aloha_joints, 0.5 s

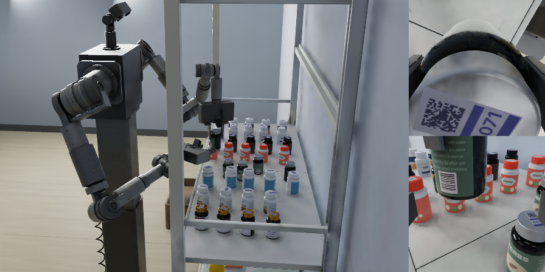R joints 116 -72 -140 -100 44 20 -11, 384 39 143, 55 83 -12, 83 -56 -2, 67. L joints -131 -105 145 -101 -35 132 -10, 415 110 176, -1 1 -100, -92 -39 0, 49. Camera 558 -1776 867, -10 93 -34, 99 10 0
[-2.285, -1.828, 2.525, -1.757, -0.604, 2.298, -0.172, 0.61, 2.027, -1.249, -2.445, -1.750, 0.768, 0.343, -0.189, 0.83]

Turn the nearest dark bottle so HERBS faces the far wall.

[-2.285, -1.827, 2.525, -1.757, -0.604, 2.298, -0.172, 0.44, 2.124, -1.442, -2.487, -1.547, 0.717, 0.341, -0.196, 0.83]
